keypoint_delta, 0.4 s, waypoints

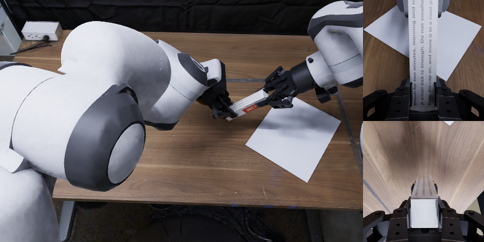R 229 686 524, -71 71 2, -3 0 -100, 24. L 153 749 526, 70 71 -2, -3 0 -100, 22. Camera 873, 0 84 54, 100 0 0

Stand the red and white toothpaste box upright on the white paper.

R500500500499500476500500524 L500500500499500466501500534
